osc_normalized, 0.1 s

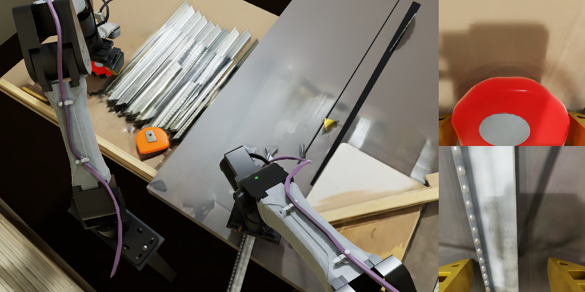R 170 63 13, -2 -4 -100, 29 -96 3, 54. L 297 649 -21, -3 -2 -100, 31 -95 1, 76. Camera -15 14 817, 33 25 -91, 59 -80 -1

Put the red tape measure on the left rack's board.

[0.000, 0.000, 0.000, 0.000, 0.000, 0.000, 0.71, -0.002, -0.002, -0.002, -0.010, 0.002, -0.001, -1.00]
